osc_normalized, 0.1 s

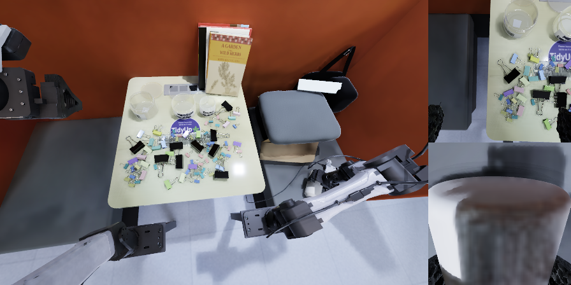R 124 -628 37, 1 0 -100, -59 -80 -1, 72. L 272 272 601, 48 -1 -88, -2 -100 0, 94. Camera 50 0 851, 41 -11 -90, -13 -99 6

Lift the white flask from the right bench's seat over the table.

[0.014, -0.010, 0.078, -0.021, -0.007, -0.015, 0.35, 0.000, 0.000, 0.000, 0.000, 0.000, 0.000, -1.00]
